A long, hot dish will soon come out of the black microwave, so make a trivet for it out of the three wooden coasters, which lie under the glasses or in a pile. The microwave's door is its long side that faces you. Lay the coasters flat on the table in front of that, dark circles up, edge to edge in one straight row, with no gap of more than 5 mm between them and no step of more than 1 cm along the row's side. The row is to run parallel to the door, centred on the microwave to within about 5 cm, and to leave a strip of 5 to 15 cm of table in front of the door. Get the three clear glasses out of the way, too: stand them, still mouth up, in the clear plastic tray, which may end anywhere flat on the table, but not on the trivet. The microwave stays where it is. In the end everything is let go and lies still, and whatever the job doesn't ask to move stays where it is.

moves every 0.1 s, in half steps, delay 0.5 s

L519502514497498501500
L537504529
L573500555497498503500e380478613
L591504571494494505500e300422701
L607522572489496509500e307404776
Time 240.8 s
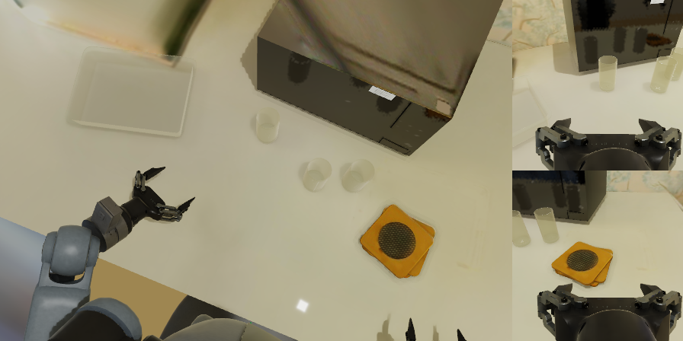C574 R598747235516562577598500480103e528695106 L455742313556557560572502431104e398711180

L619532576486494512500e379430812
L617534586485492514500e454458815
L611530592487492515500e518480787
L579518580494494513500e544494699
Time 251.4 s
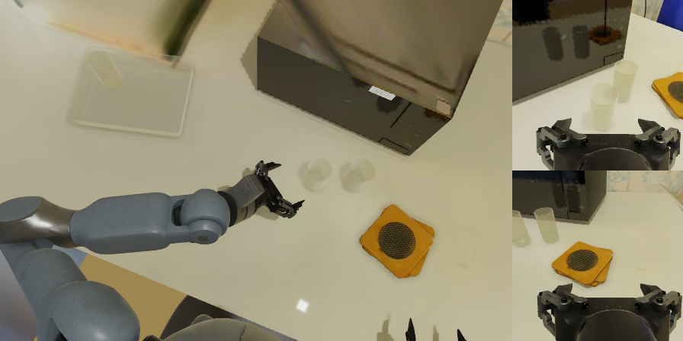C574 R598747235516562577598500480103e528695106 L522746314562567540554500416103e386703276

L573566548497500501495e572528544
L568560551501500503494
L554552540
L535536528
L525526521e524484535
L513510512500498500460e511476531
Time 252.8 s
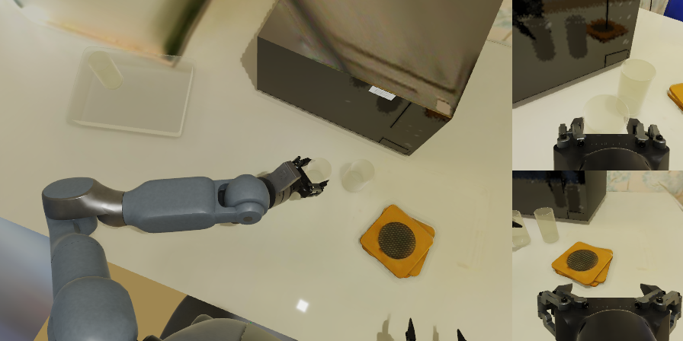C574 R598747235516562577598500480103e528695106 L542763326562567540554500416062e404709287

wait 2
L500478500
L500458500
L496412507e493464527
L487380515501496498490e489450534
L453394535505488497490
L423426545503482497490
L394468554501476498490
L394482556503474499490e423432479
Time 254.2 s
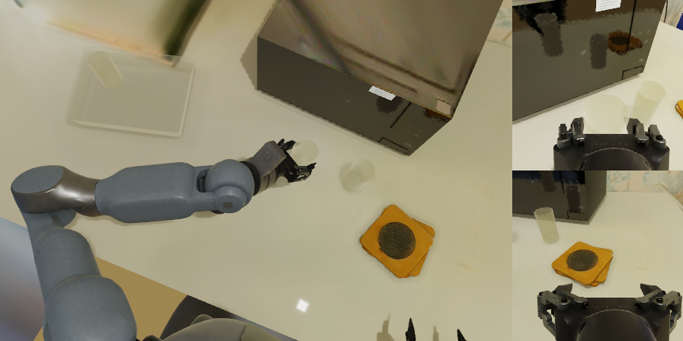C574 R598747235516562577598500480103e528695106 L528742333557568546563500422062e394697290

L391494558500474500490
L388494563500474500490
L388496563502474501490
L385496564502474501490
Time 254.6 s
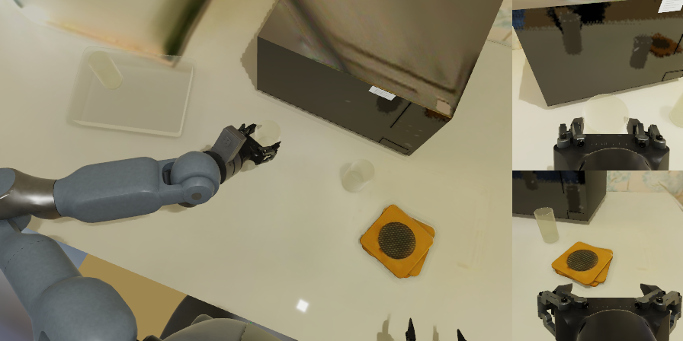C574 R598747235516562577598500480103e528695106 L505741345548567556576500435062e380683284

L386496560501474498490
L383494563503472499490
L385496564502474501490
L386496562500474500490
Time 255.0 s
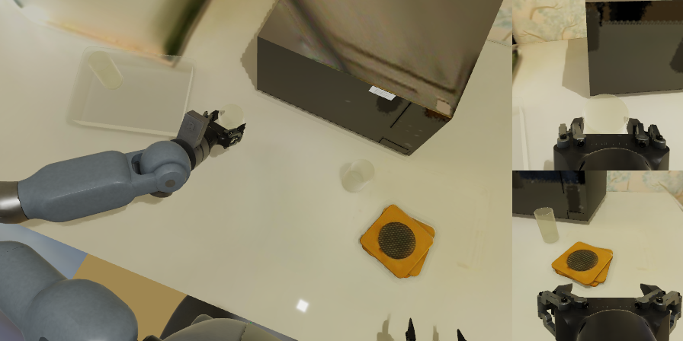C574 R598747235516562577598500480103e528695106 L482741356537568564587500450062e371670278

L383496563502472501490
L383496563502474501490
L384498562500474500490
L379496564502472501490
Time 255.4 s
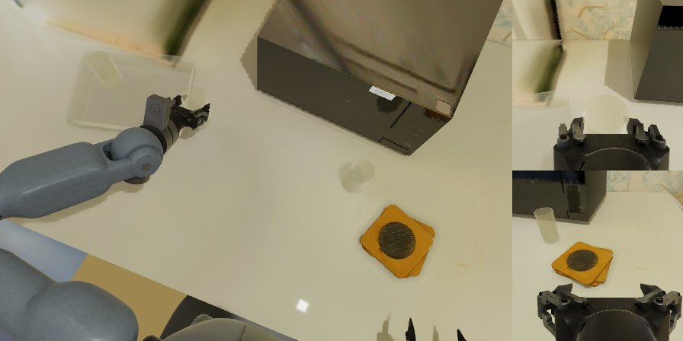C574 R598747235516562577598500480103e528695106 L459741368524568569594500467062e366659272

L386510562502474501490
L388524561502476501490
L421562542502482501490
L452592525500488500490
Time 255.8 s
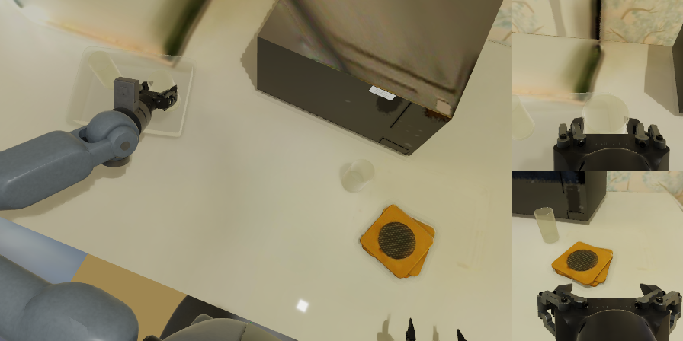C574 R598747235516562577598500480103e528695106 L436742379511568572599500485062e364654270

L484586505
L487552506e506546502
L495526509e501536496
L497528501
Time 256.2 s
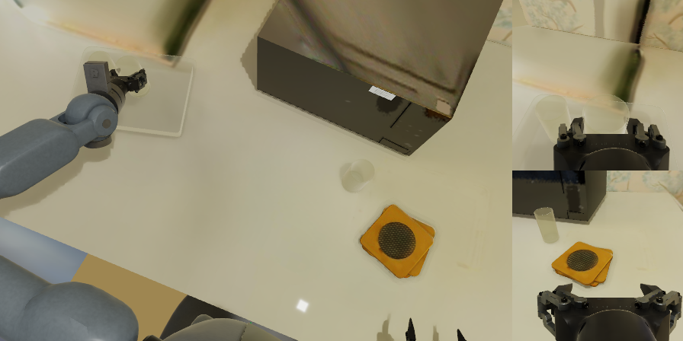C574 R598747235516562577598500480103e528695106 L414745391499567574600500502062e365655270

L499512502
hold
hold
hold
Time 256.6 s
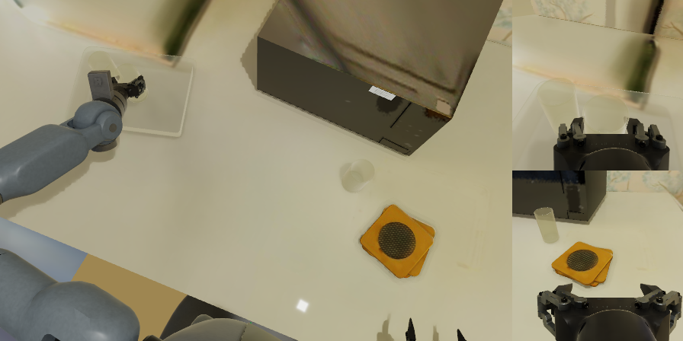C574 R598747235516562577598500480103e528695106 L411760392496568573600500505062e366663273

L500500500500500500529
L500500500500500500529
L499500502500500500523
L499500502500500500507
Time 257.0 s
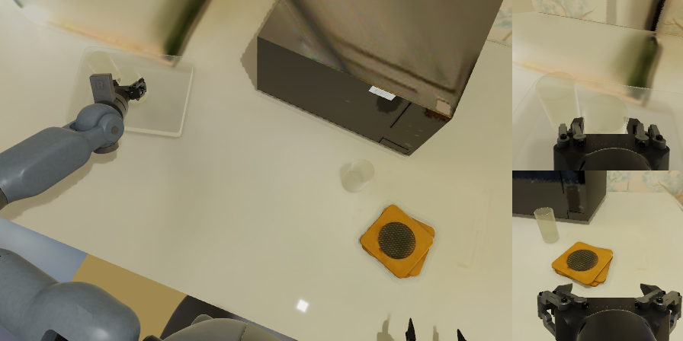C574 R598747235516562577598500480103e528695106 L410762392496568573600500505062e367666273

hold
hold
hold
L503482484
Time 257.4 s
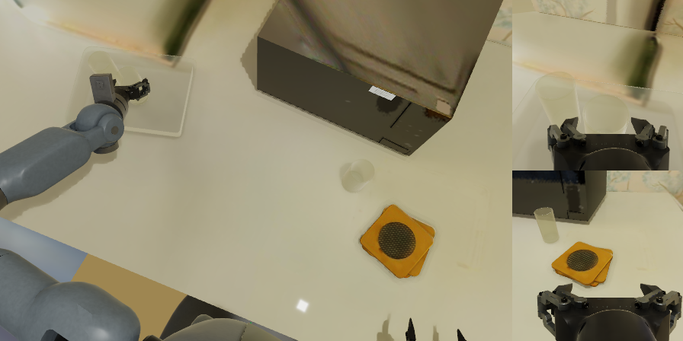C574 R598747235516562577598500480103e528695106 L410762393496568573600500505086e367666272

L503466470
L506436443502502501510
L513420420500502500510
L549434411497512501511
L585456410498520499506
L610486420496526499500
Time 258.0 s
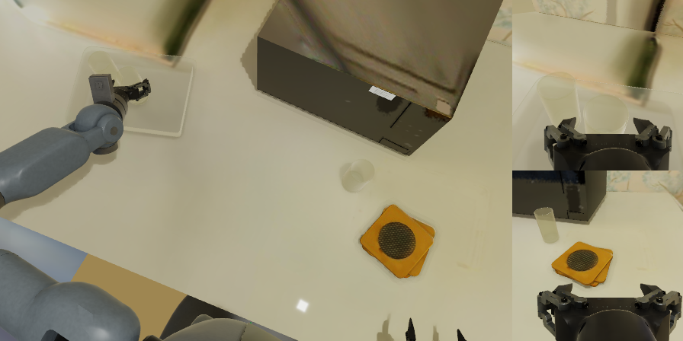C574 R598747235516562577598500480103e528695106 L410760391496568574600500506090e366662272

L618500433498528499500
L624506439498530499500
L624506441498530499500
L623502443501528498500
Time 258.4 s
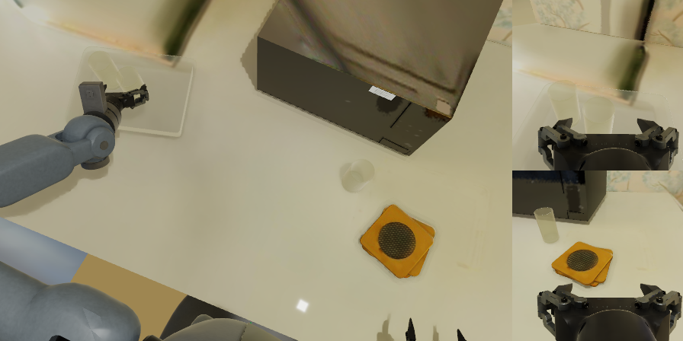C574 R598747235516562577598500480103e528695106 L415745378499566575600500501101e364643268

L623504443499528497500
L624504441498530499500
L620498446500530500500
L623498445501528498500
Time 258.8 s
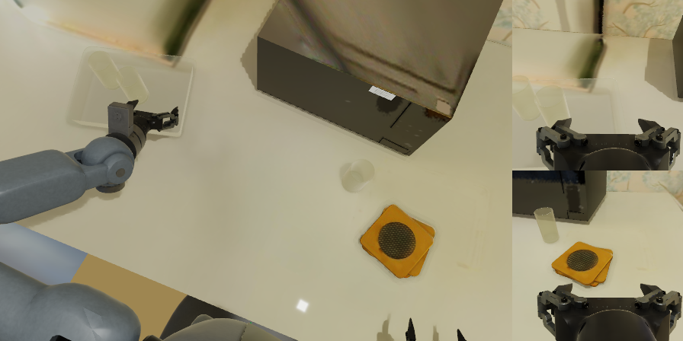C574 R598747235516562577598500480103e528695106 L439744365514567573598501481103e364644268

L622496447501528498500e520618502
L623498445499528497500e529624501
L616500447499526497500
L620498448501528498500
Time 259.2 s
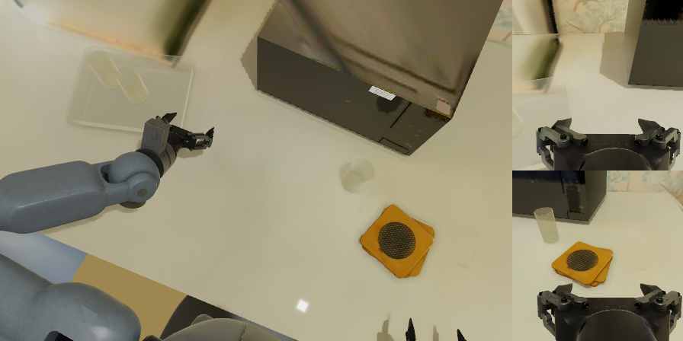C574 R598747235516562577598500480103e528695106 L463745353529568568592501460103e365657271

L620498446501528498500
L620500446498528499500
L620500448500530500500
L619500450501530498500e575542549
